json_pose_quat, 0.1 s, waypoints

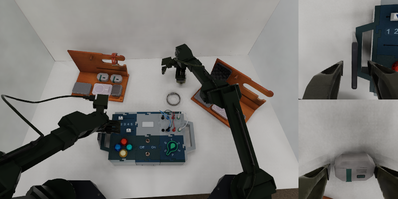R 563 -177 18, 2 -13 -99, 98 -19 4, 68. L 237 200 153, 18 20 -96, -3 -98 -20, 37. Camera -3 -1 871, 46 0 -89, -3 -100 -2
{"right": {"position": [0.563, -0.177, 0.018], "rotation": [0.054, 0.770, 0.635, -0.035], "gripper": 0.068}, "left": {"position": [0.237, 0.200, 0.153], "rotation": [0.101, -0.991, 0.027, -0.087], "gripper": 0.037}}

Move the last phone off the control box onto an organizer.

{"right": {"position": [0.560, -0.176, 0.017], "rotation": [0.060, 0.770, 0.633, -0.045]}, "left": {"position": [0.237, 0.201, 0.154], "rotation": [0.100, -0.990, 0.027, -0.091]}}
